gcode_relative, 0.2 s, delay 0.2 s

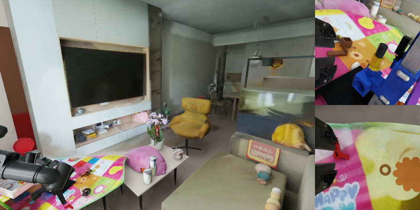R 279 -215 50, 19 -11 -97, 34 94 -4, 24. L 485 26 89, 42 -75 -51, -59 20 -78, 17. Camera -243 -1218 1021, 89 39 -24, 41 -91 0

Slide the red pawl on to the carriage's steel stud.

T1 G91 G1 X-1.6 Y-0.6 Z-3.7 A-0.1 B-0.7 C-0.4 S24.0
T2 G91 G1 X0.0 Y0.0 Z0.0 A0.0 B0.0 C0.0 S17.7
